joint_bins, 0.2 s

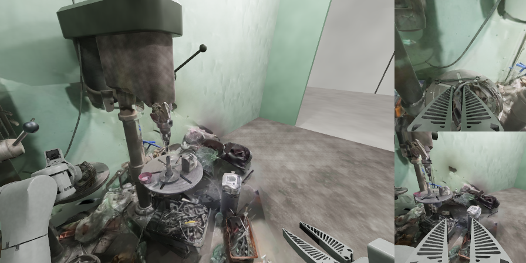R joints -137 -5 36 -161 29 -6 24, 300 -243 132, 89 31 -33, 33 -95 -1, 52. L joints 44 6 -27 -129 -29 72 36, 565 569 101, 68 56 -47, 64 -77 1, 20. Base. Camera 28 25 546, 91 -1 -42, 0 -100 1

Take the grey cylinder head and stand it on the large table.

133 114 140 137 141 128 135 110 141 131 126 118 123 126 118 0 128 128 128
